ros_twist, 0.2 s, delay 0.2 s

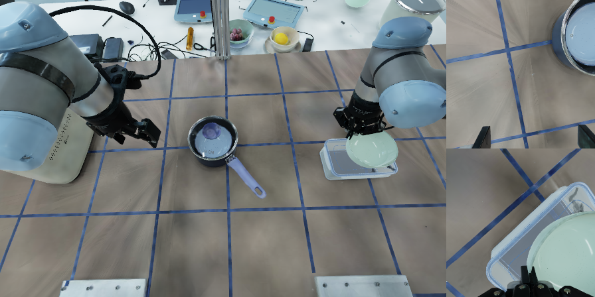R 508 -377 141, -14 -17 -98, -63 -75 22, 3. L 455 221 241, -1 -4 -100, -17 -99 4, 87. Camera 223 -14 696, 42 4 -91, -2 -100 -5

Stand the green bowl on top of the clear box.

right_twist: {linear: {x: 0.000, y: 0.000, z: -0.002}, angular: {x: 0.00, y: 0.00, z: 0.00}}
right_gripper: {position: 0.003}
left_twist: {linear: {x: 0.000, y: 0.000, z: 0.000}, angular: {x: 0.00, y: 0.00, z: 0.00}}
left_gripper: {position: 0.088}
